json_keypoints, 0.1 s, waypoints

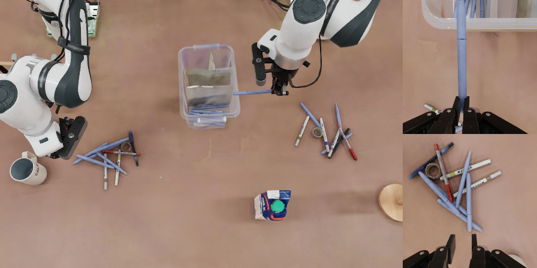R 556 -391 145, -1 0 -100, 94 -33 0, 26. L 388 263 191, 1 0 -100, -100 -6 -1, 8. Camera 860 38 1059, -35 -1 -94, 1 100 -2
{"right": {"points": [556.8, -391.0, 264.8, 534.2, -383.6, 145.0, 578.0, -398.9, 144.7]}, "left": {"points": [386.9, 263.4, 310.8, 373.7, 262.4, 190.7, 402.0, 264.2, 190.9]}}

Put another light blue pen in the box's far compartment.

{"right": {"points": [587.6, -318.6, 249.3, 555.7, -347.2, 135.4, 593.8, -360.7, 135.3]}, "left": {"points": [393.8, 164.7, 308.3, 382.5, 188.3, 190.8, 402.4, 189.6, 190.8]}}
